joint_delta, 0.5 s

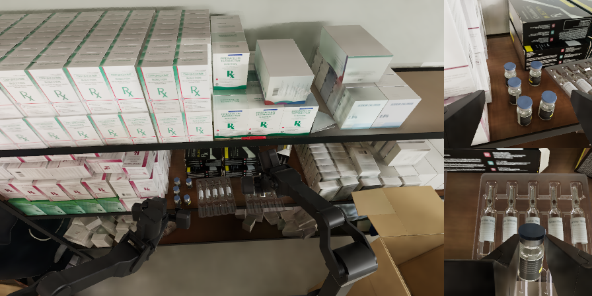R joints 14 101 71 -32 4 12, 418 -218 92, 48 4 -88, 3 -100 -3, 16. L joints -38 83 30 28 -24 -10, 351 127 126, 91 -19 -38, -21 -98 -1, 69. Camera -44 -36 853, 66 -4 -75, -6 -100 0

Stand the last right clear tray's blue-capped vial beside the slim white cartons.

R466442353731515457486 L500500500500500500499
